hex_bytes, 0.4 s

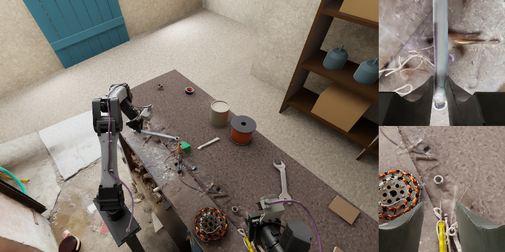R 207 706 265, -19 41 89, 98 0 21, 41. L -261 829 776, 51 84 -15, -28 -1 -96, 16. Camera 845, 0 72 70, 100 0 0

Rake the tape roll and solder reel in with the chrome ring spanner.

8008008008008008008408BF5925F4B7D6A981DFFF
